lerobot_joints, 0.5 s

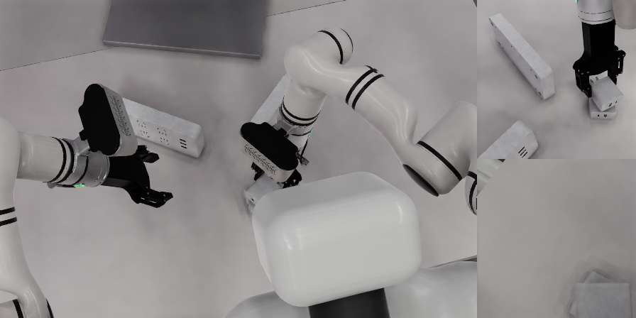R joints 64 122 -85 -39 -144 -87 82, 335 -43 51, -14 21 -97, 84 55 -1, 47. L joints -30 -107 70 87 122 105 -111, 345 145 170, 11 -55 -83, -99 -12 -5, 63. Camera -40 108 1031, 41 -10 -91, -24 -97 0
{"right_j1.pos": 64.5, "right_j2.pos": 122.0, "right_j3.pos": -84.8, "right_j4.pos": -39.0, "right_j5.pos": -143.6, "right_j6.pos": -87.5, "right_j7.pos": 82.4, "right_grip.pos": 75, "left_j1.pos": -29.9, "left_j2.pos": -106.7, "left_j3.pos": 69.9, "left_j4.pos": 86.9, "left_j5.pos": 122.1, "left_j6.pos": 104.9, "left_j7.pos": -110.8, "left_grip.pos": 100}

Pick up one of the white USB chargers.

{"right_j1.pos": 63.6, "right_j2.pos": 120.5, "right_j3.pos": -84.0, "right_j4.pos": -53.8, "right_j5.pos": -140.0, "right_j6.pos": -94.5, "right_j7.pos": 99.8, "right_grip.pos": 53, "left_j1.pos": -29.7, "left_j2.pos": -108.5, "left_j3.pos": 71.3, "left_j4.pos": 85.3, "left_j5.pos": 123.8, "left_j6.pos": 102.3, "left_j7.pos": -109.7, "left_grip.pos": 100}
